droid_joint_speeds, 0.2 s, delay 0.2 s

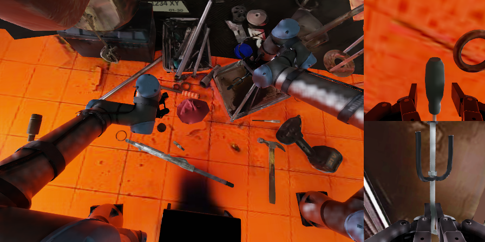R joints -62 -130 -82 -58 90 -96, 689 -258 25, 0 1 -100, 83 56 1, 7. L joints -102 -115 -115 -32 95 148, 541 253 20, 17 6 -98, -34 94 0, 45. Camera 263 151 755, 23 -4 -97, -5 -100 3

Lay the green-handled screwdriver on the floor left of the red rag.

[0.00, 0.00, 0.00, 0.00, 0.00, 0.00, 0.66, 0.00, 0.01, 0.00, 0.00, 0.00, 0.00, 1.00]
